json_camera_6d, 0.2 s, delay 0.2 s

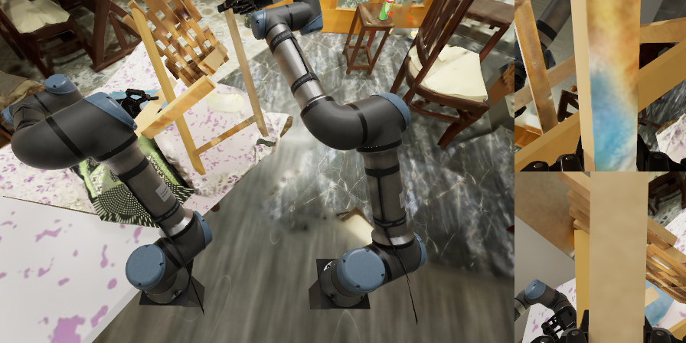R -111 -541 901, -91 13 40, 37 -22 90, 43. L -372 -250 1001, 99 -16 7, 8 79 60, 45. Camera 1008, -1 -53 -85
{"right": {"position": [-0.111, -0.541, 0.901], "rotation": [-0.206, -0.967, -0.151, 0.370, -0.220, 0.903], "gripper": 0.043}, "left": {"position": [-0.372, -0.250, 1.001], "rotation": [0.149, 0.590, -0.793, 0.083, 0.792, 0.605], "gripper": 0.045}}

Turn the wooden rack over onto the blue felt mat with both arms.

{"right": {"position": [-0.127, -0.540, 0.873], "rotation": [-0.251, -0.917, -0.311, 0.324, -0.382, 0.865], "gripper": 0.002}, "left": {"position": [-0.388, -0.271, 1.017], "rotation": [0.181, 0.719, -0.671, 0.068, 0.672, 0.738], "gripper": 0.004}}
